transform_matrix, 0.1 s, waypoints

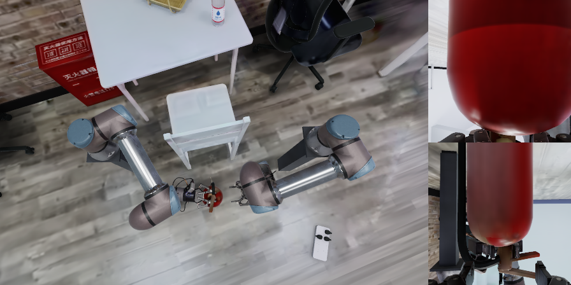R -236 -96 430, -11 99 -1, -99 -11 0, 74. L -248 -2 432, -10 -99 -3, 100 -10 1, 40. Camera -316 -6 1769, 28 0 -96, -2 -100 -1
right matrix: -0.002 -0.994 -0.107 -0.236 -0.006 -0.107 0.994 -0.096 -1.000 0.003 -0.006 0.430; gripper: 0.074
left matrix: 0.018 0.995 -0.098 -0.248 0.033 -0.098 -0.995 -0.002 -0.999 0.015 -0.035 0.432; gripper: 0.040

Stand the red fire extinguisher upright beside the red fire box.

right matrix: -0.005 -0.994 -0.109 -0.236 -0.006 -0.108 0.994 -0.096 -1.000 0.005 -0.006 0.430
left matrix: 0.008 0.995 -0.103 -0.251 0.043 -0.103 -0.994 -0.001 -0.999 0.004 -0.044 0.434; gripper: 0.002
